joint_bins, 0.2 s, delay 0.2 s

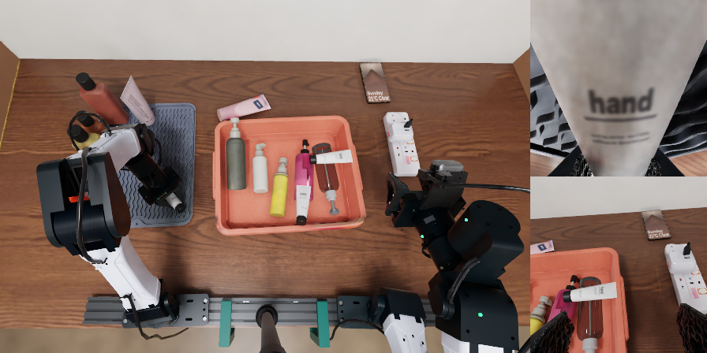R joints -7 31 41 -34 -12 0, 248 -246 292, 90 7 -42, 5 -100 -5, 64. L joints 9 119 72 -66 13 -30, 274 269 20, -31 -28 -91, 69 -72 -1, 29. Camera 53 30 802, 36 -1 -93, 1 -100 2

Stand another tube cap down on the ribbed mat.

132 145 139 109 121 129 162 128 118 136 110 128 128 0
